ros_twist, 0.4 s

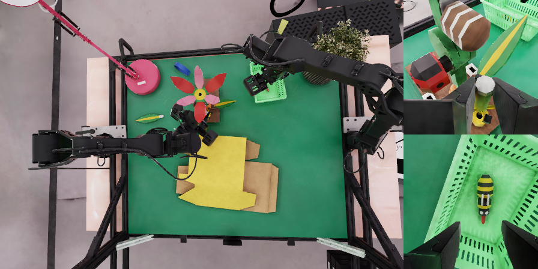R 217 -142 83, 2 4 -100, 48 -88 -2, 36. L 108 77 110, 63 -53 -57, -65 -76 -1, 15. Camera 0 1 854, 4 12 -99, -2 -99 -12

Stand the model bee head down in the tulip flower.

right_twist: {linear: {x: 0.018, y: -0.013, z: -0.089}, angular: {x: 0.00, y: 0.01, z: -0.07}}
right_gripper: {position: 0.036}
left_twist: {linear: {x: -0.006, y: 0.009, z: -0.016}, angular: {x: -0.01, y: 0.03, z: 0.03}}
left_gripper: {position: 0.000}
